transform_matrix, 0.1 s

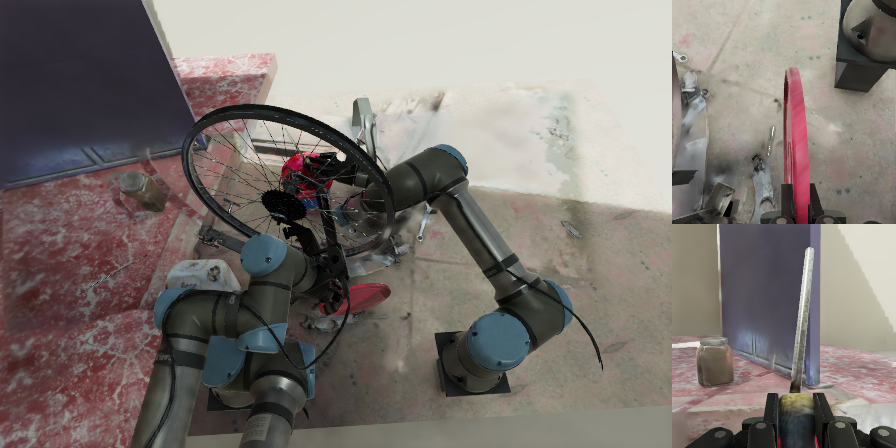R 675 114 228, 33 94 9, 94 -33 0, 26. L 133 30 385, 8 -47 -88, -99 -17 0, 10. Camera -198 44 1245, 52 -1 -85, -6 -100 -2
right matrix: -0.030 0.943 0.333 0.675 -0.085 -0.334 0.939 0.114 0.996 0.000 0.090 0.228; gripper: 0.026
left matrix: 0.150 -0.986 0.075 0.133 -0.869 -0.168 -0.465 0.030 0.472 0.004 -0.882 0.385; gripper: 0.010

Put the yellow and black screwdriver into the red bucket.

right matrix: -0.023 0.943 0.333 0.675 -0.078 -0.334 0.939 0.113 0.997 -0.004 0.081 0.227; gripper: 0.054
left matrix: 0.150 -0.986 0.075 0.133 -0.869 -0.168 -0.466 0.030 0.472 0.005 -0.882 0.385; gripper: 0.000
